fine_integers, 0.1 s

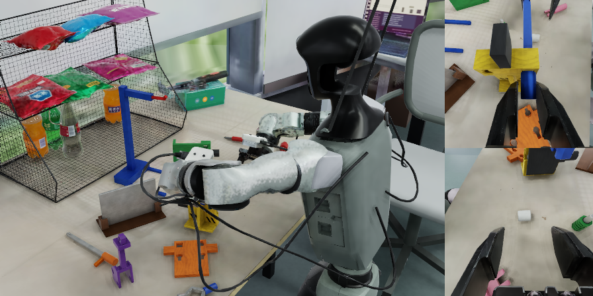R 248 -72 40, -6 82 -57, 100 7 -1, 56. L 244 116 104, 13 -68 -72, -98 -20 1, 17. Camera -261 819 710, 48 -73 -49, -84 -55 0
24824,-7229,4017,-15746,-16727,-8149,5602,24426,11650,10362,19701,-16064,7826,1691

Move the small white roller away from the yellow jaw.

24815,-6939,4293,-15572,-16827,-8253,5556,24426,11650,10362,19692,-16069,7813,0
